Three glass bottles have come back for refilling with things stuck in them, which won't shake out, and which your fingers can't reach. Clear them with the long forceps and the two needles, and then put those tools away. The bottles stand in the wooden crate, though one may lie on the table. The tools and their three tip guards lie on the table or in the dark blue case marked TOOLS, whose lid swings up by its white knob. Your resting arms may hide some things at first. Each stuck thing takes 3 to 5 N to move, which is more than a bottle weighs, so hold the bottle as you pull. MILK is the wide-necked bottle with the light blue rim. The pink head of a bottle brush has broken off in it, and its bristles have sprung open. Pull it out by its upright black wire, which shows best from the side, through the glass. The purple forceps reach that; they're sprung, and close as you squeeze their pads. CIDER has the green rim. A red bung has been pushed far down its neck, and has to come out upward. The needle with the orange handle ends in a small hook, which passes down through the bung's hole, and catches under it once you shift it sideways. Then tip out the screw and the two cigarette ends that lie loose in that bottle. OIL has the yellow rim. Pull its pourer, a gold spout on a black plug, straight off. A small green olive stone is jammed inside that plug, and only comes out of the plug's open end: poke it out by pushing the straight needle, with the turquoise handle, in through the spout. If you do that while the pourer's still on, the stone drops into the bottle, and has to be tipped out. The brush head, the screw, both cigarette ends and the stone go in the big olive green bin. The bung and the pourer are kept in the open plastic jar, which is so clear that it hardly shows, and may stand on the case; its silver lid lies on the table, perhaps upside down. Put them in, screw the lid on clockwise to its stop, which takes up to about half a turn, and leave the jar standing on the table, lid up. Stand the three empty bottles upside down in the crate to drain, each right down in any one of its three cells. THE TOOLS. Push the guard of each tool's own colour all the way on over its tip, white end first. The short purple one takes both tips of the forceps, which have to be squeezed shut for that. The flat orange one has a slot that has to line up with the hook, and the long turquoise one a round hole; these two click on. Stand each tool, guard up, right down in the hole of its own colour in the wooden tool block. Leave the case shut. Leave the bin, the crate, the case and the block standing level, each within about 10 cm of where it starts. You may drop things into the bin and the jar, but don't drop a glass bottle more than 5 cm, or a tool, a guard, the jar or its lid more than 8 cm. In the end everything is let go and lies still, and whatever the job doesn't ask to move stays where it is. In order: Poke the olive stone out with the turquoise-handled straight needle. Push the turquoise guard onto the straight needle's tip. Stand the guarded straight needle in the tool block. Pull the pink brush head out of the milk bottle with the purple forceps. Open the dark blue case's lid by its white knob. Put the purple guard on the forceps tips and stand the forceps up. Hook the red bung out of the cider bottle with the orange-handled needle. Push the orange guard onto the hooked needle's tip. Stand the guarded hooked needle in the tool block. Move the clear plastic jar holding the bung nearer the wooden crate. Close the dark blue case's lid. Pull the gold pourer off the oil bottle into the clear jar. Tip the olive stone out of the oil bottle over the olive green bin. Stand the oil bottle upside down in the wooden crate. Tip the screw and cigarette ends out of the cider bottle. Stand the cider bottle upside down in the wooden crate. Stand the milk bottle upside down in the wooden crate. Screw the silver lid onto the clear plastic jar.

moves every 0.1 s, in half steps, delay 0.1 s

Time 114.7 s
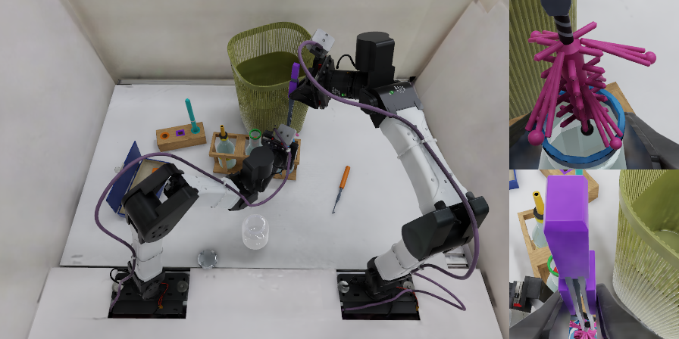C560 R520643386413528541542496591015 L524700389549508587587500451042

R502474497492500497490 L498526496495500508490
R501482496491500496490 L498516499497500505490
R502490494491500496490 L500510500498500503490
R502496494492500497490 L500506500499500502490
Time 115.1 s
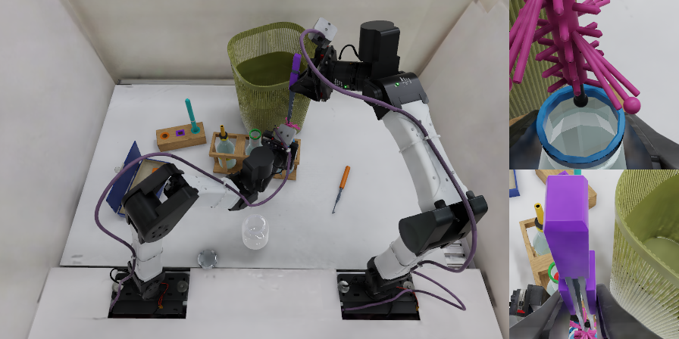C560 R520639386413529541542497591015 L524700389549508587587500451042

R502502494492500497490 L500500500500500500490
R501502496494500498490 L500498500
R501502496494500498490
hold
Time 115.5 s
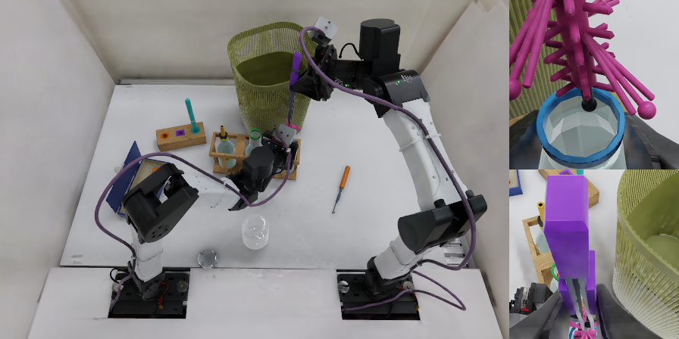C560 R520639385413529540542498591015 L524700389549508587587500451042

hold
hold
hold
hold
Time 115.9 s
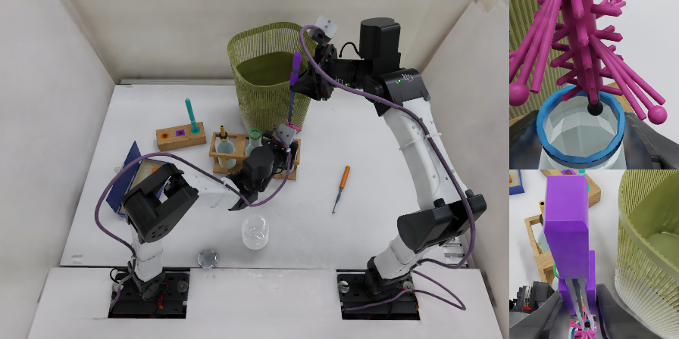C560 R520639385414531540542499591015 L524700389549508587587500451042

hold
hold
hold
hold
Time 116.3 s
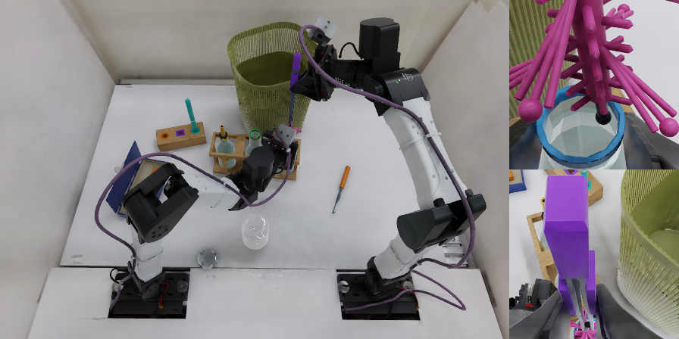C560 R520639385414531540542500591015 L524700389549508587587500451042

L500500500500500500520
L500500500500500500520
L500500500500500500518
L507476504507500493500
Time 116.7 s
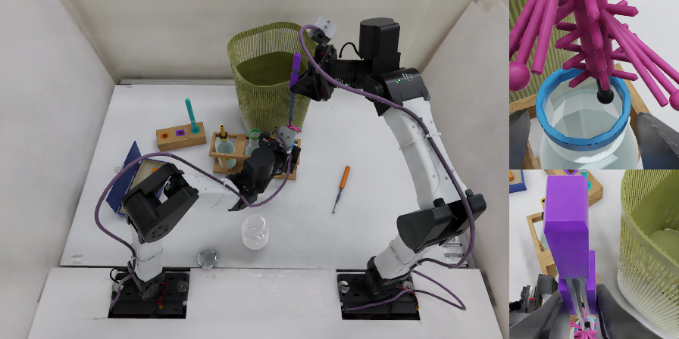C560 R520639385414531540542500591015 L522705388549514586587503450061

L510462507510500488500
L510462507510500488500
L510462507510500488500
L510464507509500489500
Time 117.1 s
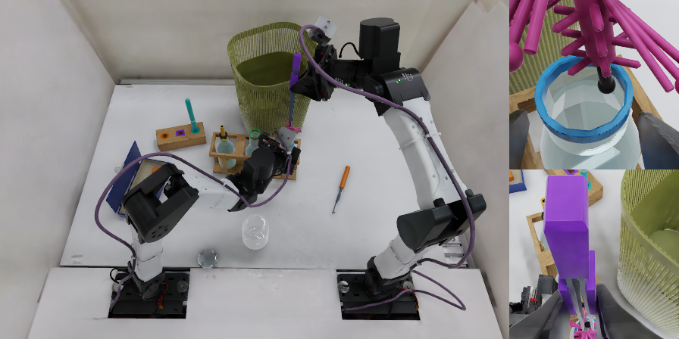C560 R520639385414531540542500591015 L523704388549513586587502450061

L508470505508500491500
L507478504505500492500
L507482504503500495500
L505490503
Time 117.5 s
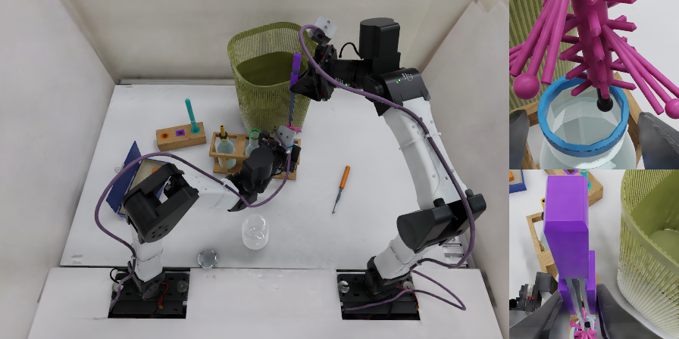C560 R520639385414531540542500591015 L523701388549508587587501451061

L503494502
hold
hold
hold
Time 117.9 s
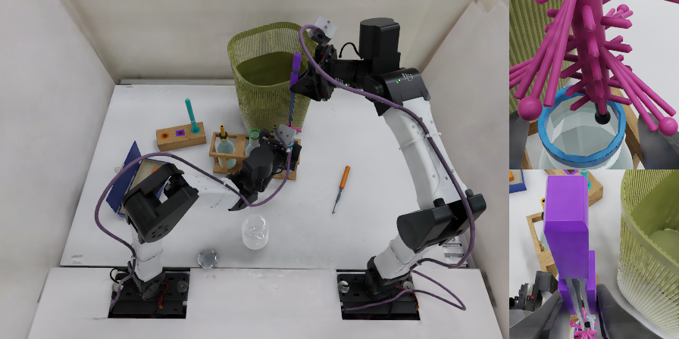C560 R520639385414531540542500591015 L524699389549507587587500451061

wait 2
L500504500
L500504500
L500504500
L498506499
L498506499
L498504499
hold
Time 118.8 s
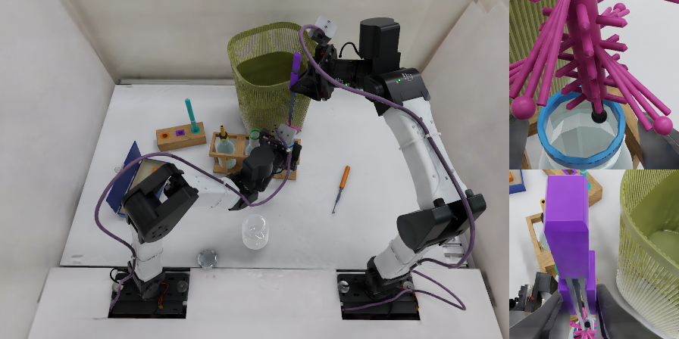C560 R520639385414531540542499591015 L524700389549508587587500451061

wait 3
R506498499506502494490 L500500493
R511498498513504487490 L499500487
R519494496520506480490 L491498477
R529492492526508474490 L481494471
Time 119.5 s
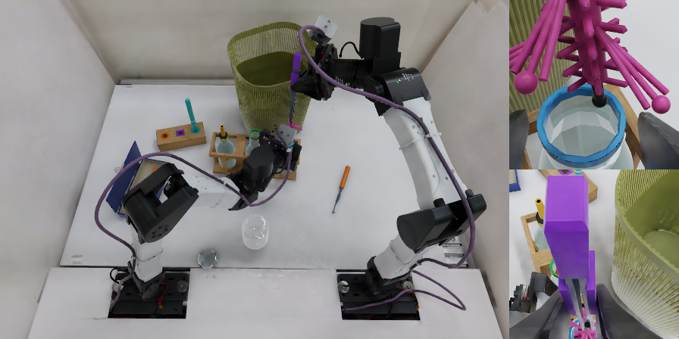C560 R522639387416532543544493590015 L523700389549508587587501451061

R533486486532510469490 L468494450498500503500
R537482479535508465490 L461488432
R539472473541506462490 L444492428492502509469
R542466472544506462490 L432504432484502513469
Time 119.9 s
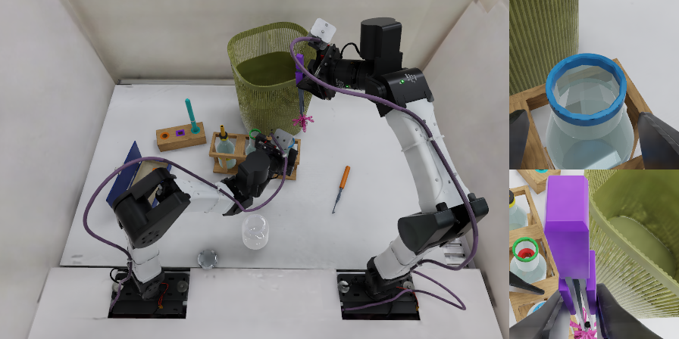C560 R525638387422537550545476586015 L519698381550510586586501450054

R539466473545504460490 L416524443477504521477
R537468476544504462490 L408540447470504524500
R529478481535502468490 L425550458471504522500
R526480486534502470490 L422558462469504523500
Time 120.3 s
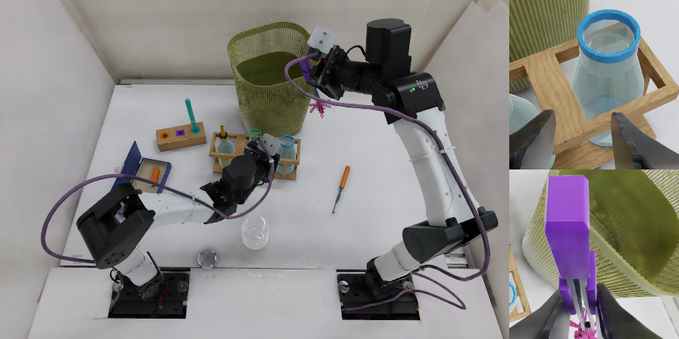C560 R529633385429537560540450577015 L507696374549521585586504449030

R525482488534500470490 L421562460466506526500
R520488487530500472490 L422564459468506524500
R518488488530498472490 L415556459466506523500
R515486491532496473490 L413558458466506523500
